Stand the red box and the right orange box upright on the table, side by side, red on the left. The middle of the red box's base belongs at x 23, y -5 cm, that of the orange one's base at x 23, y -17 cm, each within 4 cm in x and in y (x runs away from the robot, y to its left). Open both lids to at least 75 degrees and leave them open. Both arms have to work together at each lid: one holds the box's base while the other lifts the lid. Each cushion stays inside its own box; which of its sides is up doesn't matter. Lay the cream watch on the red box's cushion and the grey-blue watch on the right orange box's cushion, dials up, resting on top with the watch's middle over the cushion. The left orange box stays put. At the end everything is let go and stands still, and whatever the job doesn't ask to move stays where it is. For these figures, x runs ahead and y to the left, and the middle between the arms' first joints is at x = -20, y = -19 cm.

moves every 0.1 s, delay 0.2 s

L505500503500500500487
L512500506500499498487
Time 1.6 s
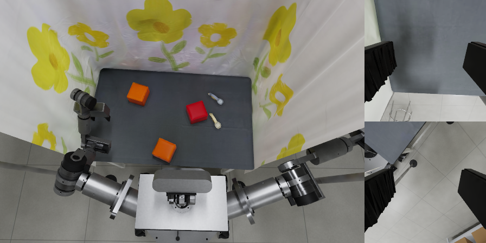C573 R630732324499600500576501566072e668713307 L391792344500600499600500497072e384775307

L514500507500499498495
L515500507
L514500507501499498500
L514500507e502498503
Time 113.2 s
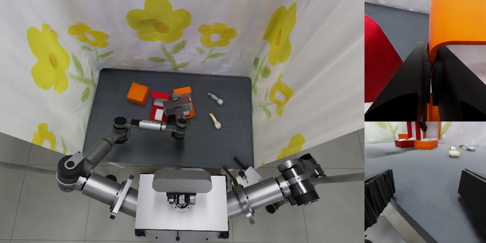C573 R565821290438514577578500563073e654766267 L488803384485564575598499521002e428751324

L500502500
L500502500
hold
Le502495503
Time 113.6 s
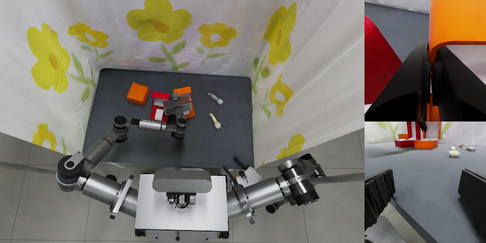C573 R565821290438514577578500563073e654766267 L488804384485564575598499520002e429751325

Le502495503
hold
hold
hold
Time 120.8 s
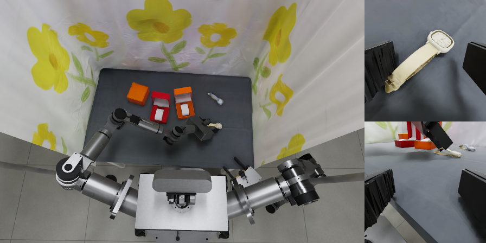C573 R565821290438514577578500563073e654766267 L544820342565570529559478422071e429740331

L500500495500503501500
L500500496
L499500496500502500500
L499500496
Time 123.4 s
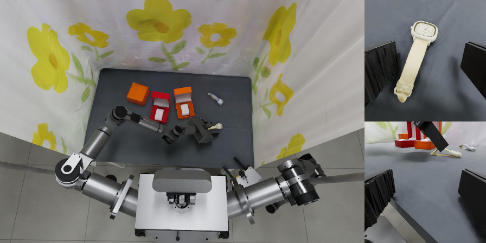C573 R565821290438514577578500563073e654766267 L546820338567572521545484412067e431736332

L507500506504506502500
L506500506503505502500
L505500504503504501500
L505499504503504501500
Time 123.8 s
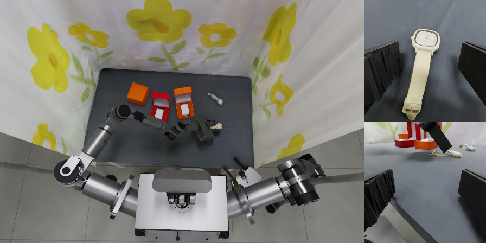C573 R565821290438514577578500563073e654766267 L548820340566573519537490408061e436730332

L505501503502504501494
L505500503502503501494
L504501502502503501500
L503501502502503501500
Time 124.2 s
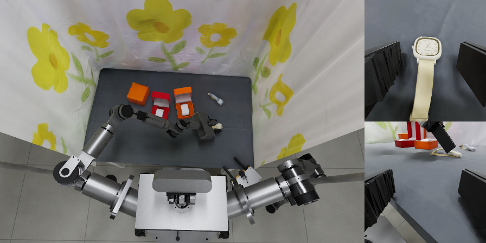C573 R565821290438514577578500563073e654766267 L551820341566573517532494405057e439727331

L503501502502503501500
L503501502502503501500
L503501502
L502500501501502501500
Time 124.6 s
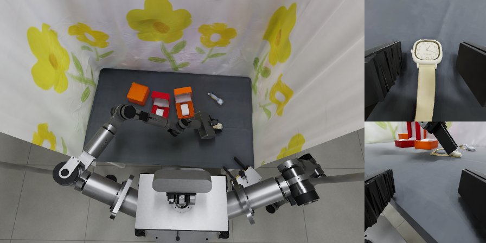C573 R565821290438514577578500563073e654766267 L552821342566574516527497404057e443725330

L502500501
L502500502501502501500
L502501501
L502501501501501500500
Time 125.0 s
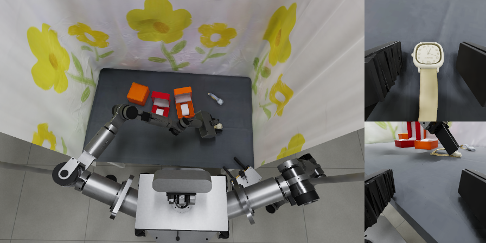C573 R565821290438514577578500563073e654766267 L553821342565574515525498403057e445724329

L502501501
L501502500501501500500
L501502500
L502502500
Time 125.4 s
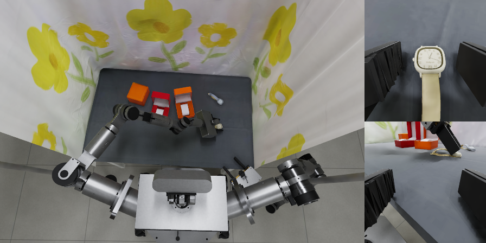C573 R565821290438514577578500563073e654766267 L554821343566574515524499403056e446723328

L502501501
L501501500501501501500
L501501500
hold
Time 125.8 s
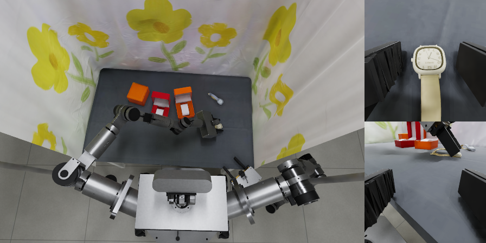C573 R565821290438514577578500563073e654766267 L554822343565574515523500403056e447724327

hold
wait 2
L501500500500500500495
L502501501500500500495
L502501501500500500493
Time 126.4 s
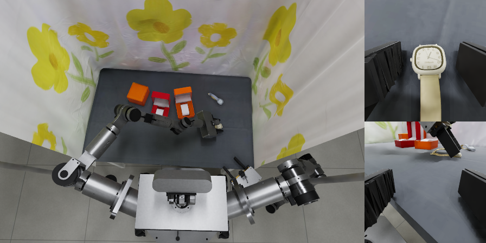C573 R565821290438514577578500563073e654766267 L555822343565574515522500402055e448723326

L502501500500500500493
L501500500500500500493
L500500500500500500493
L500500500500500500493
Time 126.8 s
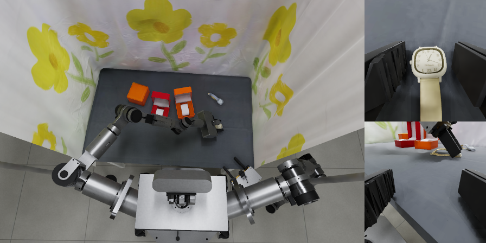C573 R565821290438514577578500563073e654766267 L555823343565574515522501402046e449723326

L500500500500500500493
L500500500500500500493
L500500500500500500493
L500500500500500500493
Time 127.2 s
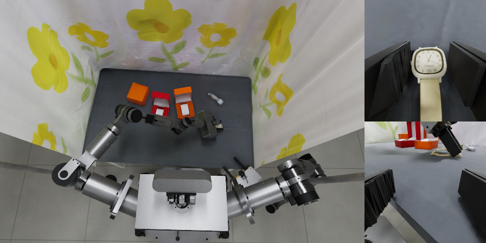C573 R565821290438514577578500563073e654766267 L555823343565574515522501402036e449723326

L500500500500500500493
L500500500500500500495
L500500500500500500495
L500500500500500500506
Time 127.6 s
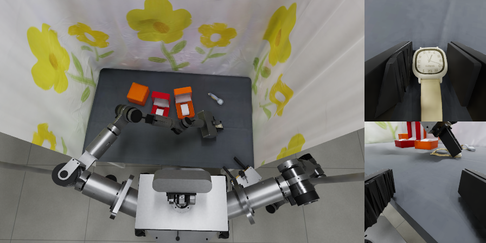C573 R565821290438514577578500563073e654766267 L555823343565574515522501402034e449723326

hold
hold
hold
L499494500
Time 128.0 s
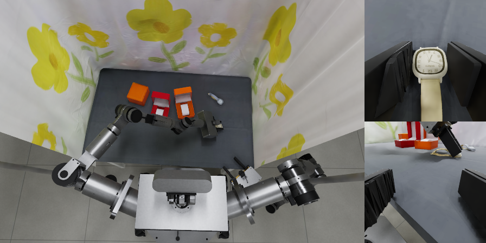C573 R565821290438514577578500563073e654766267 L555823343565574515522501402034e449722326

L498488500
L499492500
L498492500
L496489500
L496486501
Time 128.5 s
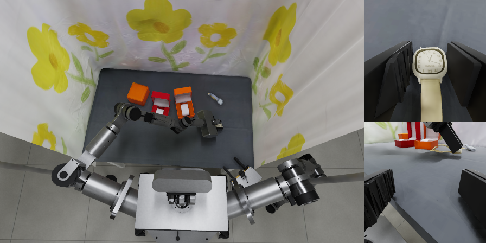C573 R565821290438514577578500563073e654766267 L554819342565575514522500402034e448719327

L496486501
L495486500
L496488501
L498494501
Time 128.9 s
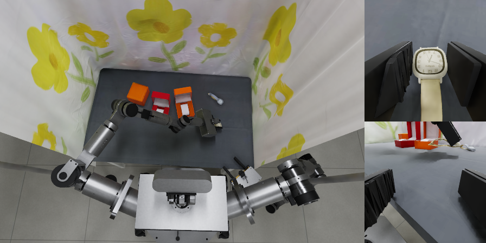C573 R565821290438514577578500563073e654766267 L553814343565575515522500402034e446716329

hold
hold
hold
L498498500
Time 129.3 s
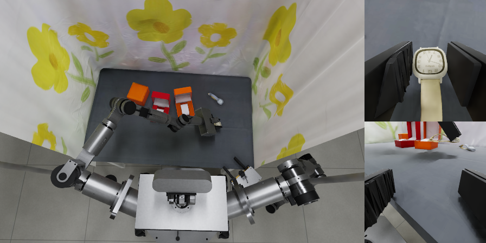C573 R565821290438514577578500563073e654766267 L552812343565575515522500402034e444713331

L496497500500498500500
L489494501500496500500
L484492500499495500500
L478488502499492500500
L473485503500491500500
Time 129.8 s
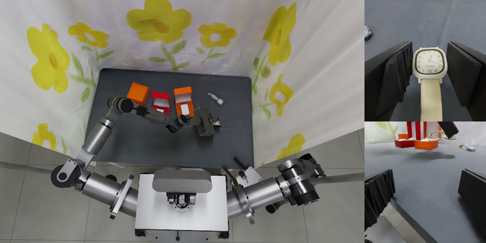C573 R565821290438514577578500563073e654766267 L549810343564575518526501403034e441713333

L466483502500489499500
L461482502500487499500
L459486504499486500500
L459489504499486500500
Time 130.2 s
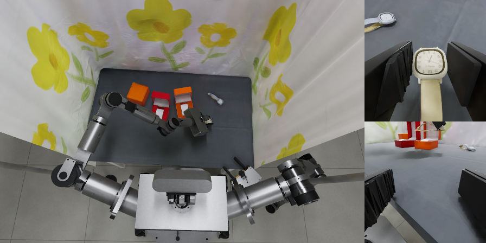C573 R565821290438514577578500563073e654766267 L535803345561574528541501409034e429712338

L459493504500485500500
L459495506500483500500
L458498506500483500500e478516502
L457500506500483500500e477520501
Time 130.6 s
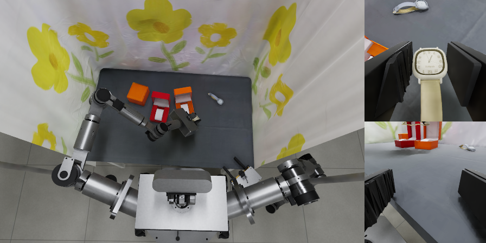C573 R565821290438514577578500563073e654766267 L517799348552574541562501421034e418713342

L457502506499482500500
L457501507499482500500
L460502509500483500500
L464504509500483500500e486520497
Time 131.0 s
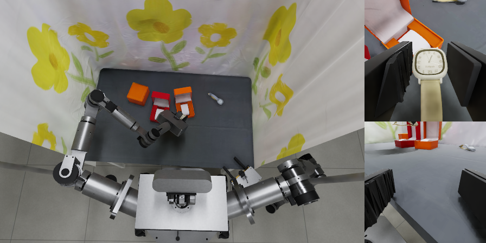C573 R565821290438514577578500563073e654766267 L499798351539574554581501441034e410719342

L463505511500485500500e480522496
L461508513499487499500
L463510518499487500500
L467510519500487501500
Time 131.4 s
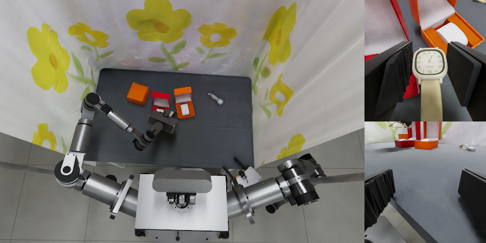C573 R565821290438514577578500563073e654766267 L482800356525574562592500462034e403725342

L475511515500489500500e485517494
L481513512500492500500e486520493
L488517506499496500500
L493518504
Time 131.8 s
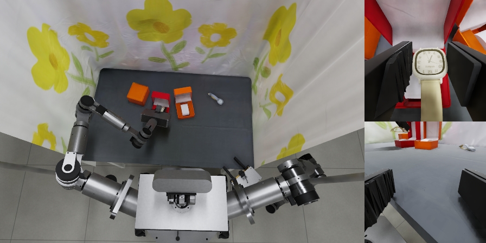C573 R565821290438514577578500563073e654766267 L470804363514574565598500478034e396730340

L497513502
L498508501
L499503500e497509496
Le497508496
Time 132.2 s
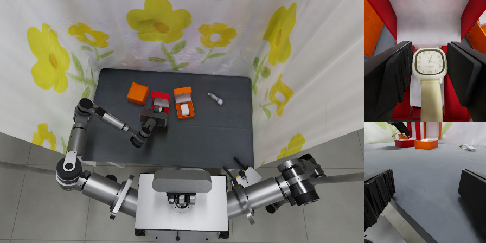C573 R565821290438514577578500563073e654766267 L467810366513575565598500481034e393734339

hold
hold
hold
L500501500
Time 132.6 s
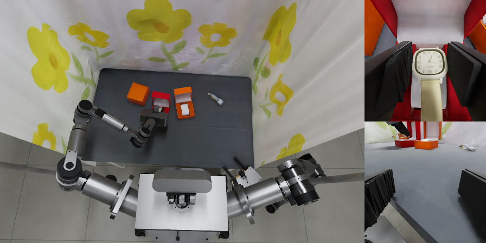C573 R565821290438514577578500563073e654766267 L467811366513575565598500481034e392736338

L500502500
L500502501
L500503501
L500502500e497509496
L500502500e496511495
L500503500
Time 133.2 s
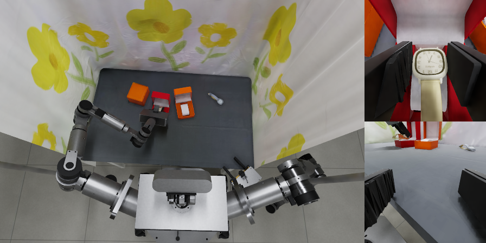C573 R565821290438514577578500563073e654766267 L467811366513575566598500481034e392736338

L499502500
hold
hold
hold
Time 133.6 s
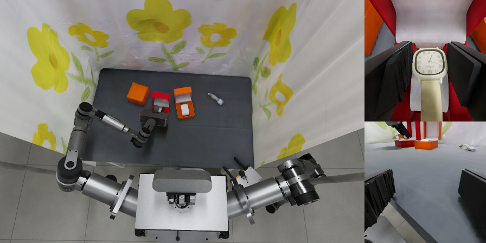C573 R565821290438514577578500563073e654766267 L467812366512575565598500481034e391739337

hold
L500501500500500500516
L500500500500500500516
hold
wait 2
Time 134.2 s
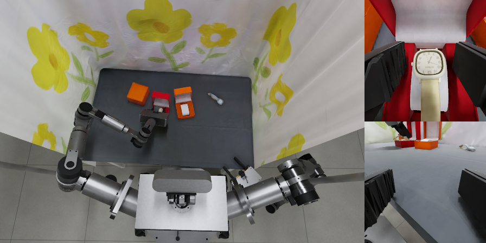C573 R565821290438514577578500563073e654766267 L467812366513575565598500481049e391739337

hold
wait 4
L500498499500500500523
L500495499500500500523
L500488497500500500505
